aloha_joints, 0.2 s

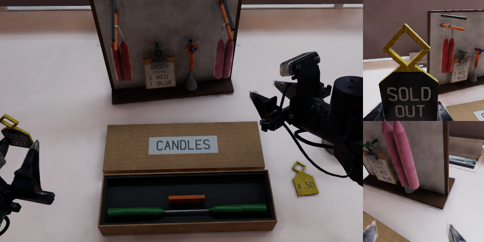R joints 7 98 54 26 -28 0, 473 -153 158, 75 58 -31, 56 -81 -16, 65. L joints -4 41 13 29 6 -1, 309 266 219, 99 -16 0, -16 -99 0, 44. Camera 4 -1 721, 58 2 -82, 2 -100 -1
[-0.063, 0.720, 0.224, 0.512, 0.106, -0.010, 0.49, 0.125, 1.707, 0.949, 0.454, -0.482, -0.004, 0.73]

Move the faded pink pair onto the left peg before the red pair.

[-0.063, 0.720, 0.224, 0.512, 0.106, -0.010, 0.00, 0.127, 1.839, 0.980, 0.837, -0.570, 0.005, 0.74]
